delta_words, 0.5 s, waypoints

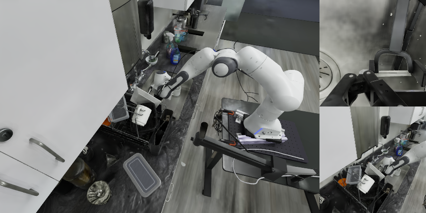R -21 1011 807, -8 98 -17, -22 -18 -96, 60. Camera 1067, 0 77 63, 100 0 0

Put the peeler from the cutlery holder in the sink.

R left 5 down 26 away 5 tipaway 0 close 40
